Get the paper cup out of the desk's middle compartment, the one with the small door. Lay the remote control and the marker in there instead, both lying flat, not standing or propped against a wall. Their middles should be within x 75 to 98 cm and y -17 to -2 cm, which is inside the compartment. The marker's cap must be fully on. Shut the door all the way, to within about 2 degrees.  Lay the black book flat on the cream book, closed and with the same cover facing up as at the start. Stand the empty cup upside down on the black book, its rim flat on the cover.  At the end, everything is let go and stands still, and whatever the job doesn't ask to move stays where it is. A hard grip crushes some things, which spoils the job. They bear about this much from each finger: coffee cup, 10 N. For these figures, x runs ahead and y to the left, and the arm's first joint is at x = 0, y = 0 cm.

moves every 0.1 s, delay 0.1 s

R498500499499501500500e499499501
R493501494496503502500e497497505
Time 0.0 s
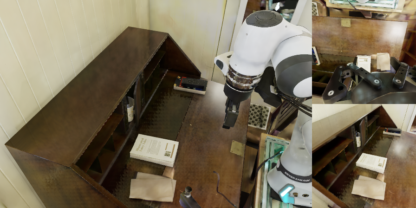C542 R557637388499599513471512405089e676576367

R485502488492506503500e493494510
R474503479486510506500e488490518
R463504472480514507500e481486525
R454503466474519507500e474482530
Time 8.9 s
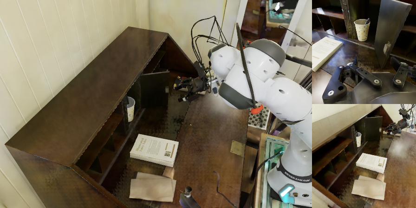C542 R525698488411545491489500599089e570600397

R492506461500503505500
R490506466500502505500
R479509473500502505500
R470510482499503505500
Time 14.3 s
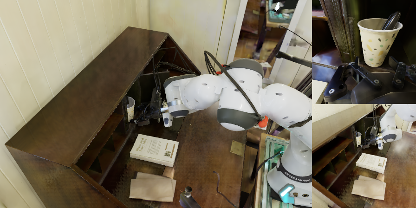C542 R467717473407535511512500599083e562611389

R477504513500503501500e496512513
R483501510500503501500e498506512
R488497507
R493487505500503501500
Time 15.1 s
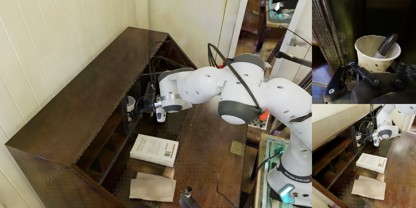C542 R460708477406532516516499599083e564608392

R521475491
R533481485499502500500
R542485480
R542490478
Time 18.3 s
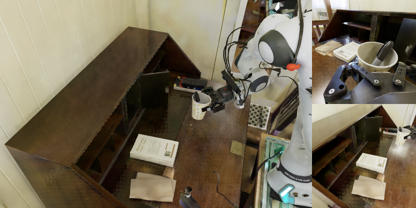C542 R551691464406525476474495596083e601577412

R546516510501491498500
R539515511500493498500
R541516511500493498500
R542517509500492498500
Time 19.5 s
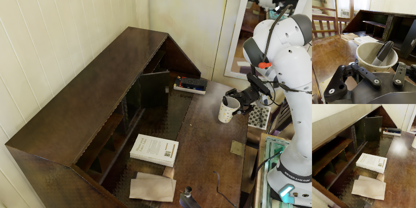C542 R586697463412522458454487588083e600592434

R535522506497493497500
R531520506497494497500
R525521506497495497500
R519521506497497497500
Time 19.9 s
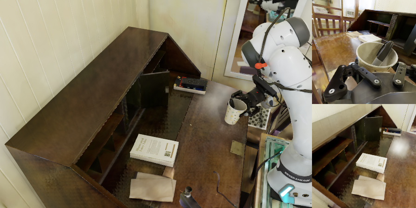C542 R595701463414522454450485585083e602598440

R515521505496498497500
R513519505496498497500
R513517505496498497500
R513516505496498497500
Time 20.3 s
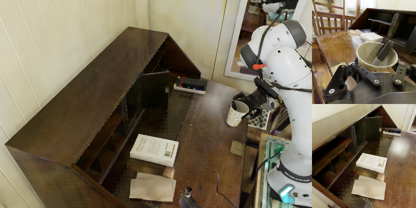C542 R598705463415522453449485585083e603601443

R513515505496498497500
R512515505496499497500
R511513505496499497500
R509511505496499497500
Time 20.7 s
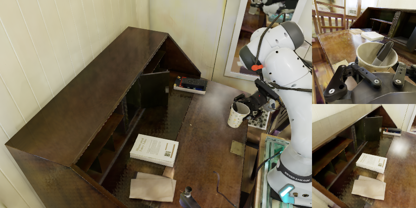C542 R600707463415523452448485584083e603604445

R507509505496499497500
R506508505496499497500
R506507505496499497500e499511507
R506507504496499497500e500510506
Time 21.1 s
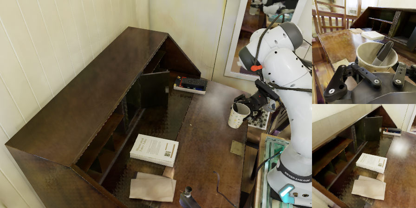C542 R601708463415523452448485584083e603605446

R505505503497500498500
R502502502497500499500
hold
hold
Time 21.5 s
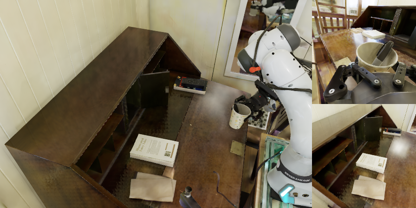C542 R602710464416523450447489584083e603608448

R499498500
R499498500
R499498500
R499498500
R499498500
R499498500
R499498500
R499498500
R499498500
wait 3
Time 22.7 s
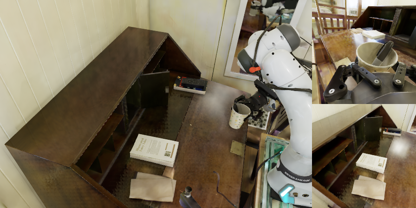C542 R602710465416522450447489584083e603608448

hold
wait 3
R500507499
R500513499
R500518500
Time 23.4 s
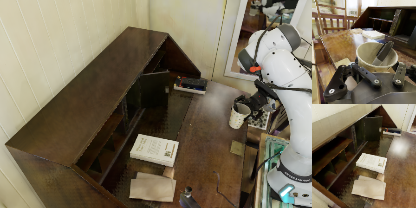C542 R602710464416522450447489584083e603608448

R501523501
R501525502501500499506
R502526503502500498506
R505526507502500499505
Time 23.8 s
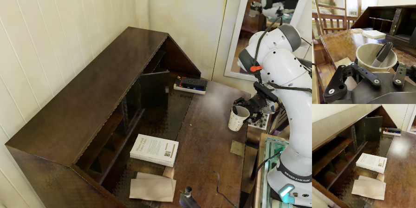C542 R601712463416521450447490584086e604609449

R508526511
R520523519503500499500
R530521526503500499500
R535511526505497498500
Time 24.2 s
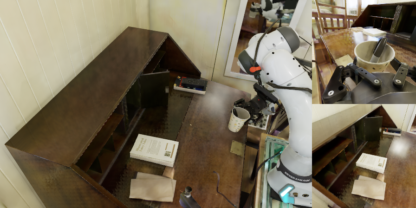C542 R603715464416521450447491584089e605611451

R535501523506493498500
R530484514508486496500
R523472508509480493500
R516463503511477492500
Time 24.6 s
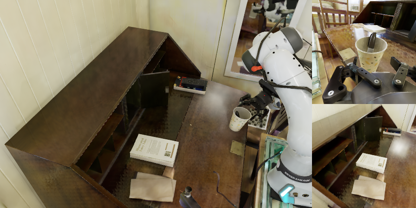C542 R614714471419528448443489582089e609612453

R509457501513475491500
R504459499514474491460
R503465499516474491460
R501475499517474493460e480466462
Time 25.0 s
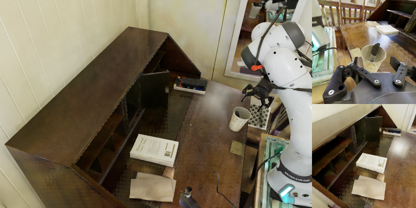C542 R618701471436540435425487565082e605603446

R500481498517475494460e483469462
R497489497517476496465
R495494495518476497474
R493498494518476498483
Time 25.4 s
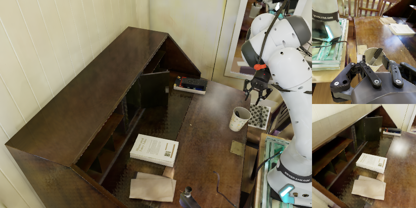C542 R619695472456555429411485543046e600594436

R491499493518475498492
R491499493518475498500
R491498494518475498500
R491498494518475499500
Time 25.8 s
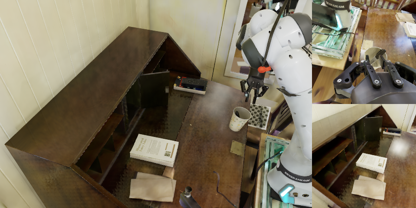C542 R617694471475568431403484519033e596587424

R491498495517475500500
R491498495517475501500
R491498495517475502500e512474452
R491498496517475503500e515475452
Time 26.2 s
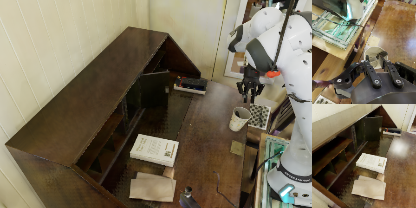C542 R615694470493579440401486494033e594581411

R490499496516475505500
R489500497516474506500
R490500498516474507500
R491500499516474507500
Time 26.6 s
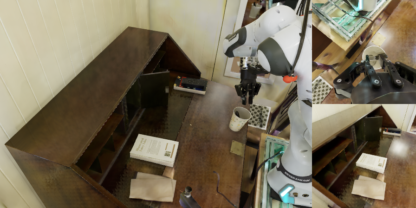C542 R613695468503588452406487469033e597575398

R491500501516473507500
R492499503516473507500
R491498505517473508500
R491496506518473508500
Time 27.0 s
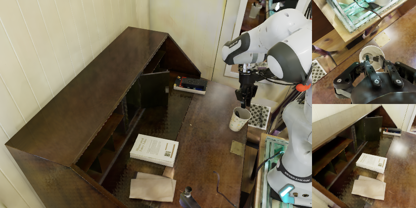C542 R611697466507593464417485446033e599573388

R490495508519473508500
R490493509520473508500
R490491509521473508500
R490490510521473508500
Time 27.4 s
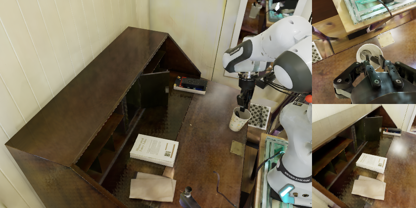C542 R609700464506597475431486429033e599573379

R489488510521473508500
R491486512517480506500
R492484514514487504500
R493482516511491503500
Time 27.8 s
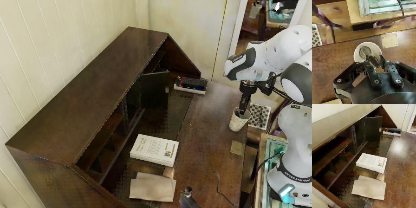C542 R608702463503599489449492414033e600574369

R492481517509494503500
R491481517508495503500
R490482517508495503500
R491484514507495502500
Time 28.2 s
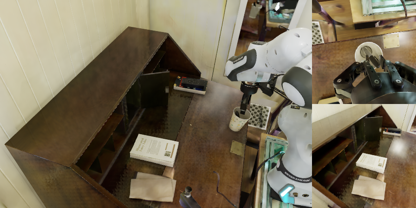C542 R608701463503600491452494413033e599574367

R492488510505497501500
R495493506503498500500
R498497503
hold
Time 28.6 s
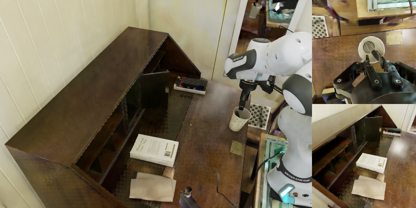C542 R606697467502600498455499411033e599576362

hold
R499502499
R499502499
R499502499
R500502499
R500502499
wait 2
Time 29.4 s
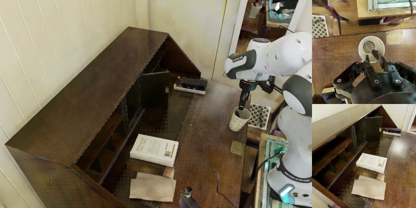C542 R606697467502600498456499410033e598576362

hold
hold
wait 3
R500501500501492500500
R500503498502485499500
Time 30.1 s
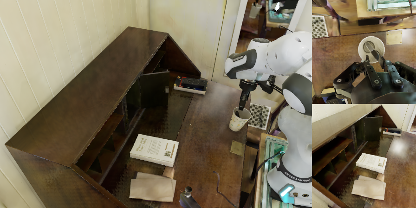C542 R606698467501600498455499411033e599576363

R500504497503479499500
R501506495504477499500
R502508493504475498500
R503508492504475498500
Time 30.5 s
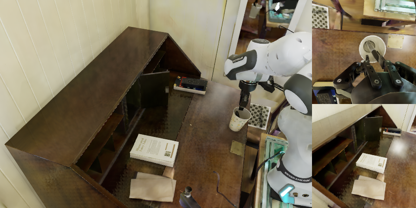C542 R606698467502600499471500404033e599576362

R503509492504475498500
R504509493504476498500
R504511494504480499500
R503513495504482499500
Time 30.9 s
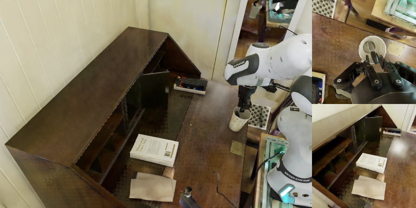C542 R606700465503600503498503400033e602575361

R502516496503486499500
R500518496502489500500
R499521497502493500500
R498523497502496500500e503493521
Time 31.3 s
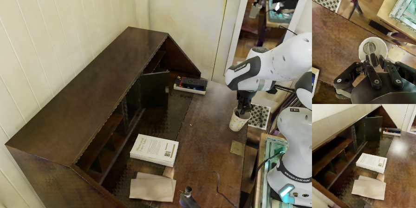C542 R606703465503600506511505401033e604573362

R497524498e502493524
R499524499
R501518500
R502512500
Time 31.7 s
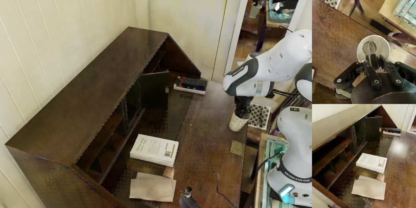C542 R605709464503600507514506401033e605571368

R502507499
R502504500
R503503500501499499467
R503502499501499499467
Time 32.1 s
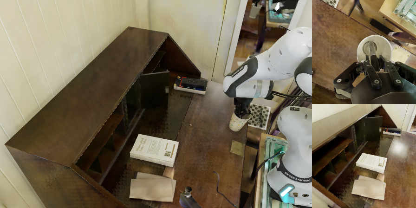C542 R604711465502600506513506401032e606571371

R503502499500500499470
R503501499500500500479
R502501499500500500481
R502501499500500500481
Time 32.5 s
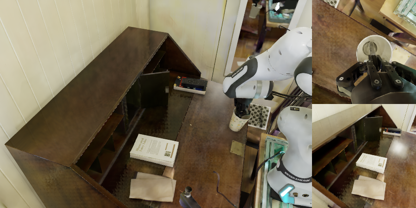C542 R605711465502600507514506401019e606571372

R502501499500500500481
R502501499
R502501499
R502501499
R502501499
R504487499
R506474498
R508451496
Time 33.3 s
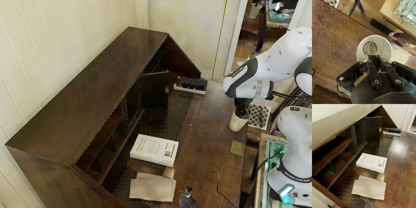C542 R605711465502600507514506401019e605571370

R508431495
R505421496502501498490
R503419496502502496490
R498432494500507493490
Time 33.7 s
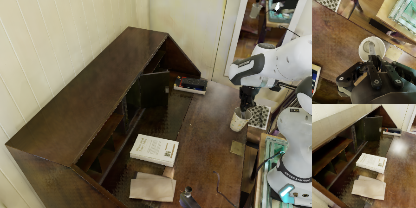C542 R608696465500600505512505401019e604576356

R493445493498512492490
R486463494496518491490
R482475496494523490490
R480484498493526489490
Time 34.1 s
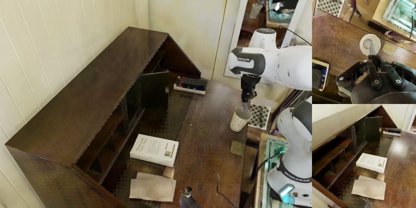C542 R605683464505600504502504400019e600583346

R478488499492527488490
R477490500492528488490
R475490501492528489490
R474489501491528489490
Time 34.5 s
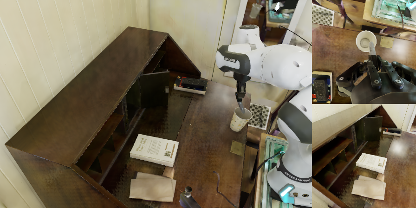C542 R598682464514599496478499403019e593584351

R474489501491528489490
R474488501491529489490
R474488500491529488490
R475488500491529488490
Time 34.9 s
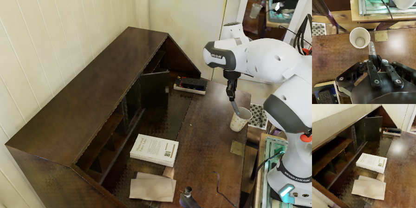C542 R591682464518597486456495410019e588584358

R475487499491528487490
R475487499491528487490
R475487498491528487490
R475487497491528488490
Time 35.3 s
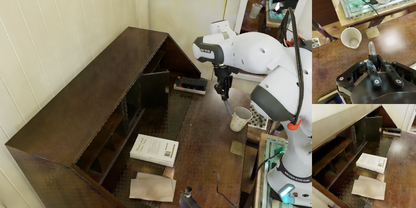C542 R583682465520594474433493426019e583585369

R474488495491529488490
R473489494490529489490e496501536
R471491492490530490490e496502535
R471492491489530491490
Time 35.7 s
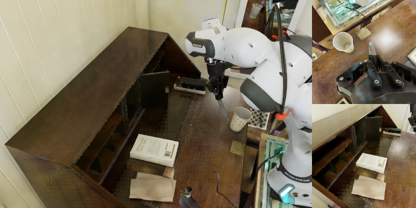C542 R575682466519590460414495449019e579587380

R471492489489530492490
R472493488488529492490
R473495487488529492490
R474497486487529492490
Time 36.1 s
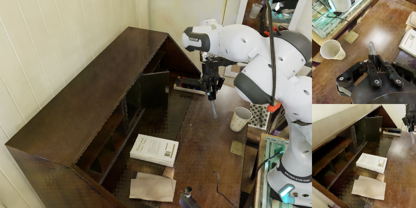C542 R566683465508585448404494475019e578588389

R475498485487528491490
R475500484487528491490
R476501484486528491490
R478502484487526491490e497505511
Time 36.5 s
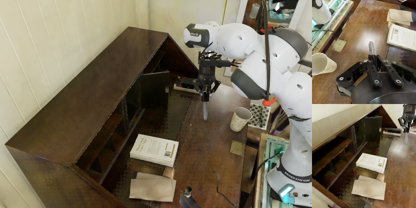C542 R558684463493579440400493502019e578590395

R482502485487523491490e498504508
R485502485488520491490
R491500485490514492490
R494500484491512493490
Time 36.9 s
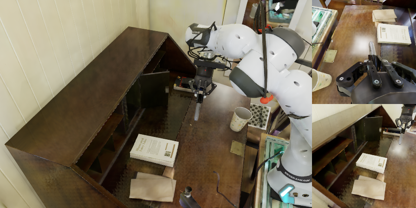C542 R551686463481575436403496524019e577590398

R494500484491511493490
R494500483490512493490
R494501483490512494490
R494501483490512494490
